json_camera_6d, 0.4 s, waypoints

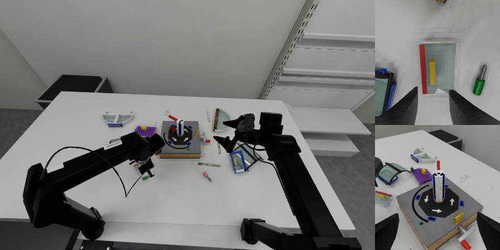R 135 22 621, -78 -17 61, 57 -61 55, 87. L -210 172 706, -23 39 89, 54 81 -22, 33. Camera 739, 3 -64 -77
{"right": {"position": [0.135, 0.022, 0.621], "rotation": [-0.279, -0.772, -0.571, 0.565, -0.613, 0.552], "gripper": 0.087}, "left": {"position": [-0.210, 0.172, 0.706], "rotation": [0.811, -0.430, 0.397, 0.538, 0.815, -0.217], "gripper": 0.033}}

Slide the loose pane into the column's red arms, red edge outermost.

{"right": {"position": [0.135, 0.022, 0.621], "rotation": [-0.279, -0.771, -0.572, 0.566, -0.613, 0.550], "gripper": 0.088}, "left": {"position": [-0.223, 0.192, 0.753], "rotation": [0.810, -0.430, 0.399, 0.539, 0.814, -0.216], "gripper": 0.033}}
